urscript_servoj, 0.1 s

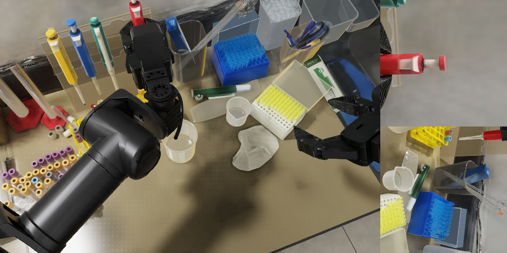R joints 19 -8 -28 -154 16 71 58, 377 -330 209, 78 23 -57, 28 -96 -1, 95. L joints -54 9 -68 -77 57 9 56, 677 -77 252, 98 -9 -20, -9 -100 0, 26. Camera 150 2 832, 40 -15 -90, -35 -94 0
servoj([0.3350, -0.1342, -0.4852, -2.6806, 0.2763, 1.2448, 1.0098]) # right
rq_move(0) # right
servoj([-0.9354, 0.1501, -1.1881, -1.3499, 0.9895, 0.1604, 0.9773]) # left
rq_move(184) # left

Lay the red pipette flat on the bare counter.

servoj([-0.9571, 0.2060, -1.2128, -1.4991, 1.0408, 0.2072, 1.0633]) # left
rq_move(223) # left
